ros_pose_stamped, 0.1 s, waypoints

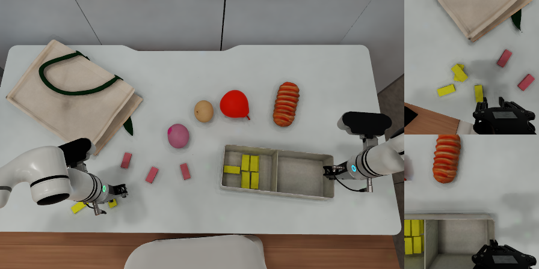R 267 -343 64, 0 0 -100, -12 -99 0, 2. L 222 234 48, 0 -4 -100, 33 -94 4, 32. Camera 149 -6 841, 30 1 -96, -1 -100 -1
right_pose: {position: {x: 0.2673, y: -0.3435, z: 0.0642}, orientation: {x: 0.998, y: -0.060, z: -0.001, w: 0.001}}
right_gripper: {position: 0.0019}
left_pose: {position: {x: 0.2222, y: 0.2341, z: 0.0475}, orientation: {x: 0.986, y: 0.166, z: -0.003, w: 0.019}}
left_gripper: {position: 0.0318}

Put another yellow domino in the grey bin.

right_pose: {position: {x: 0.2671, y: -0.3435, z: 0.0647}, orientation: {x: 0.998, y: -0.063, z: 0.002, w: 0.000}}
right_gripper: {position: 0.0000}
left_pose: {position: {x: 0.2185, y: 0.2557, z: 0.0396}, orientation: {x: 0.981, y: 0.193, z: -0.001, w: 0.006}}
left_gripper: {position: 0.0322}
